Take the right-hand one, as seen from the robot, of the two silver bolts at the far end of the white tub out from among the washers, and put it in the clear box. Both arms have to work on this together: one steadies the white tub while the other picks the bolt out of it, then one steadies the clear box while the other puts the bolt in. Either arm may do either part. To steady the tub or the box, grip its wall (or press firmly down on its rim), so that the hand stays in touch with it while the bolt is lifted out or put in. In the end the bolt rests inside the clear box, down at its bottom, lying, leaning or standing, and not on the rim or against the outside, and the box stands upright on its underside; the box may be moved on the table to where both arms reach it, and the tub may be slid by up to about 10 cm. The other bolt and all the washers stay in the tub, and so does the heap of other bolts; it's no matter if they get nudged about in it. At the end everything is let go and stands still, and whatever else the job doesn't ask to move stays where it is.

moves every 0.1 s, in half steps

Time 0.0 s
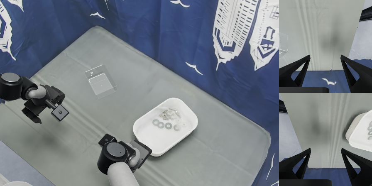C559 R493732317500600498561501579089e503644243 L418732368500600497438498422089e343645363

R512502516503502500495 L522502493499502498500
R523506531506506501495 L543504488499504498500
R542508556510510500485 L579506479498508494489
R545512571511512502488 L600506474497510492489
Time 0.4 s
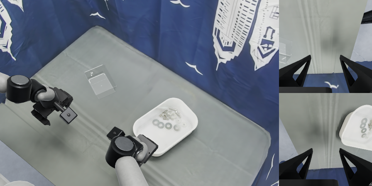C559 R500732325502600503565496576075e504646246 L428733366502600497436499423081e350650366

R553512582513512501482e513532548 L615508470497512492486e593538531
R553514585514512502488e510534550 L615510465494514492492e599536526
R554512587514514502481 L619504467497514490488
R555508591516514501488 L616506462496512491492
